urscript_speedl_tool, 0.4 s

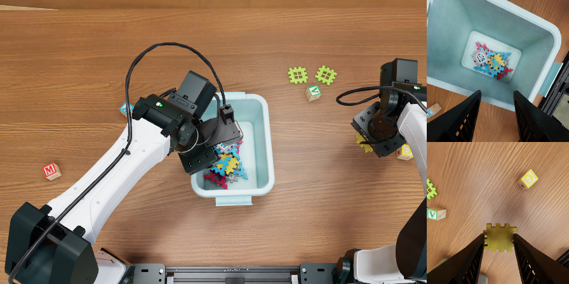R 351 778 292, 15 98 11, 55 1 -84, 44. L -24 741 241, 28 96 6, 39 -5 -92, 51. Camera 896, -1 94 34, 100 1 0

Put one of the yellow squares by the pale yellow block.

speedl(in_tool([0.071, 0.043, 0.166, -0.02, -0.02, 0.19]), a=5) # right
rq_move(157) # right
speedl(in_tool([0.008, 0.005, 0.162, -0.27, -0.37, 0.27]), a=5) # left
rq_move(126) # left
